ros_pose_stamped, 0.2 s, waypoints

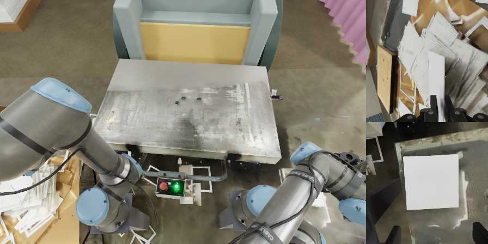R 33 -540 170, 0 -3 -100, -17 -99 3, 88. L 160 668 110, -58 49 -65, 49 -41 -76, 11. Camera -105 -29 972, 50 1 -87, -2 -100 -2
right_pose: {position: {x: 0.0334, y: -0.5404, z: 0.1705}, orientation: {x: 0.996, y: -0.084, z: 0.001, w: 0.016}}
right_gripper: {position: 0.0876}
left_pose: {position: {x: 0.1599, y: 0.6677, z: 0.1105}, orientation: {x: -0.822, y: -0.383, z: 0.177, w: 0.382}}
left_gripper: {position: 0.0114}

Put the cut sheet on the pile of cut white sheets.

right_pose: {position: {x: 0.0333, y: -0.5403, z: 0.1705}, orientation: {x: 0.996, y: -0.084, z: 0.000, w: 0.016}}
right_gripper: {position: 0.0871}
left_pose: {position: {x: 0.1646, y: 0.6640, z: 0.0961}, orientation: {x: -0.821, y: -0.382, z: 0.178, w: 0.384}}
left_gripper: {position: 0.0177}
